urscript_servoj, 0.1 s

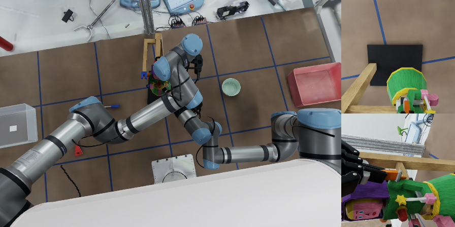R joints 13 -62 115 -53 44 127, 451 -32 342, 85 38 -36, -32 -17 -93, 31. L joints -39 -176 -70 -53 -105 45, 534 -72 366, 7 25 -97, -98 22 -2, 6. Camera 155 -8 1347, 18 -3 -98, -18 -98 -1
servoj([0.2312, -1.0815, 2.0079, -0.9170, 0.7637, 2.2164]) # right
rq_move(165) # right
servoj([-0.6766, -3.0665, -1.2190, -0.9247, -1.8345, 0.7829]) # left
rq_move(236) # left

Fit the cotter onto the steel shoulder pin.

rq_move(193) # left
